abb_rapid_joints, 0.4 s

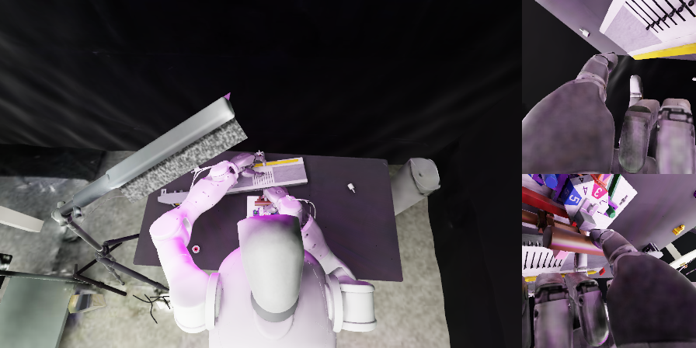R joints 21 -12 54 112 -135 49 -38, 389 19 118, 0 26 -97, -100 2 0, 17, tips -42 -82 196, -42 -109 197, -26 -79 97, -5 -80 91, 14 -85 82. L joints 65 -32 14 65 -85 1 8, 555 32 114, -7 -70 -71, 99 -12 2, 31, tips -43 82 193, -43 122 194, -22 83 95, -3 85 90, 15 90 78. Camera 7 29 1301, 40 1 -91, 1 -100 -1
T_ROB_R: MoveAbsJ [20.9,-11.6,54.2,112.2,-134.7,48.5,-38.3], vmax, fine, tool0;
T_ROB_R: g_MoveTo 17.1;
T_ROB_R: Set_thumb [-41.9,-82.2,196.0];
T_ROB_R: Set_index [-41.7,-108.5,196.5];
T_ROB_R: Set_middle [-25.5,-78.7,97.0];
T_ROB_R: Set_ring [-4.5,-80.4,90.8];
T_ROB_R: Set_little [14.0,-84.7,81.8];
T_ROB_L: MoveAbsJ [65.2,-31.9,13.7,64.9,-84.6,0.9,8.0], vmax, fine, tool0;
T_ROB_L: g_MoveTo 30.9;
T_ROB_L: Set_thumb [-43.5,81.7,193.1];
T_ROB_L: Set_index [-42.6,122.4,193.7];
T_ROB_L: Set_middle [-22.2,83.2,95.4];
T_ROB_L: Set_ring [-3.1,85.0,89.7];
T_ROB_L: Set_little [15.4,89.9,78.1];

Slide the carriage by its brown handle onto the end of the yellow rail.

T_ROB_R: MoveAbsJ [28.9,-27.8,61.8,116.5,-117.4,55.9,-27.4], vmax, fine, tool0;
T_ROB_R: g_MoveTo 0.0;
T_ROB_R: Set_index [-41.5,-108.1,196.4];
T_ROB_L: g_MoveTo 32.6;
T_ROB_L: Set_thumb [-43.5,81.8,193.1];
T_ROB_L: Set_index [-42.5,122.0,193.6];
T_ROB_L: Set_middle [-22.2,83.3,95.3];
